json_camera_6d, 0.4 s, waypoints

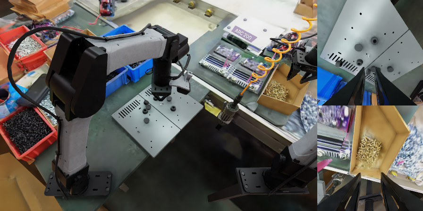R 516 -102 646, -2 55 83, 93 32 -19, 44. L 9 -37 650, -1 55 84, -3 84 -55, 24. Camera 614, 0 -54 -84
{"right": {"position": [0.516, -0.102, 0.646], "rotation": [0.369, -0.771, 0.519, 0.929, 0.317, -0.190], "gripper": 0.044}, "left": {"position": [0.009, -0.037, 0.650], "rotation": [1.000, 0.028, -0.010, -0.029, 0.838, -0.545], "gripper": 0.024}}

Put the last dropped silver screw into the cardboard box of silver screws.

{"right": {"position": [0.516, -0.102, 0.645], "rotation": [0.369, -0.772, 0.518, 0.929, 0.317, -0.190], "gripper": 0.045}, "left": {"position": [0.011, -0.006, 0.704], "rotation": [0.988, 0.138, -0.071, -0.154, 0.829, -0.538], "gripper": 0.024}}
